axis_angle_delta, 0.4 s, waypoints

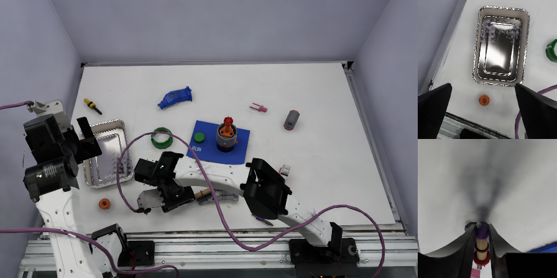R 159 105 34, -5 -1 -100, 92 39 -5, 18. L 223 397 257, 71 29 -64, 38 -92 0, 86. Camera -155 47 969, 50 -1 -87, -1 -100 1

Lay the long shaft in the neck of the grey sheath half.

right position: -1.1 -1.1 1.1; rotation: -0.35 0.82 0.44 2.3; gripper: 0.0
left position: 0.0 0.0 0.0; gripper: 8.6
